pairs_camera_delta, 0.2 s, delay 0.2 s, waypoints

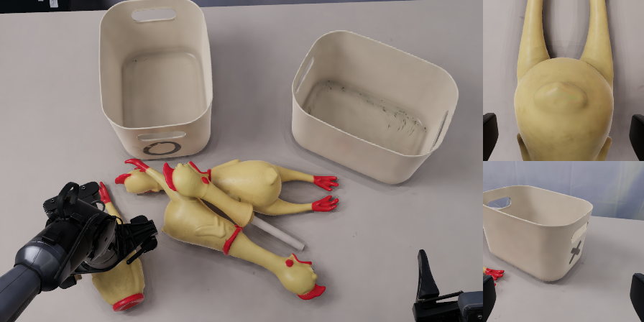R 297 129 807, -7 -80 60, 99 -11 -3, 100. L -204 148 932, -6 32 95, 90 -39 18, 100. Camera 971, 0 -41 -91

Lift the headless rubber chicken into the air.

L: position x=-1 y=+7 z=+17 rotation rx=+1.1 ry=+0.0 rz=+0.6
